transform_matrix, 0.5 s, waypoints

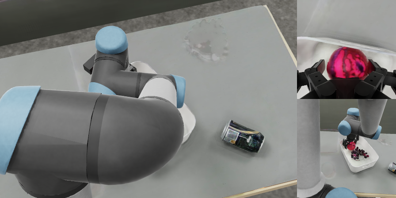R 451 -165 39, 0 0 -100, 34 -94 0, 85. Camera -56 24 1050, 40 -23 -89, -50 -87 0
matrix: 0.939 0.343 -0.003 0.451 0.343 -0.939 0.003 -0.165 -0.002 -0.004 -1.000 0.039; gripper: 0.085

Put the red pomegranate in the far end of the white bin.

matrix: 0.934 0.357 0.033 0.443 0.356 -0.934 0.026 -0.172 0.040 -0.012 -0.999 0.083
